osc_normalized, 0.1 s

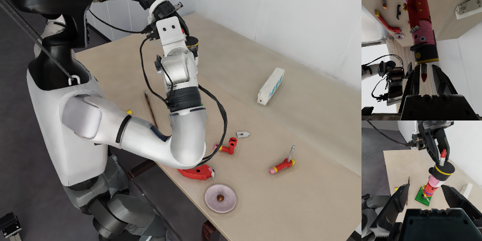R 263 -22 260, 39 79 -47, 92 -34 18, 69. L 331 39 281, 21 -81 -54, 98 12 18, 24. Camera -66 -547 624, 40 61 -69, 83 -56 0

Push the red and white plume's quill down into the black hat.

[0.000, 0.000, 0.000, 0.000, 0.000, 0.000, -0.70, -0.005, 0.017, 0.010, 0.000, 0.000, 0.000, 0.36]
